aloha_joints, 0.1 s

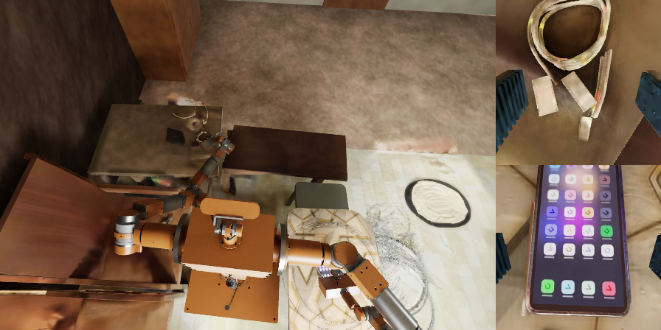R joints 1 -49 -75 -117 35 -5 -3, -2 -468 47, 57 14 -81, 22 -97 -1, 88. L joints -124 -113 108 -57 41 82 -69, 682 254 52, 45 38 -81, 67 -75 1, 70. Camera -146 -50 1362, 46 3 -89, 11 -99 2
[-2.169, -1.971, 1.889, -0.990, 0.715, 1.438, -1.208, 0.80, 0.010, -0.861, -1.307, -2.048, 0.619, -0.081, -0.055, 1.00]

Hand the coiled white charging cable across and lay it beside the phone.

[-2.124, -1.940, 1.898, -1.010, 0.697, 1.388, -1.164, 0.80, -0.113, -0.868, -1.255, -2.090, 0.626, -0.129, -0.055, 1.00]
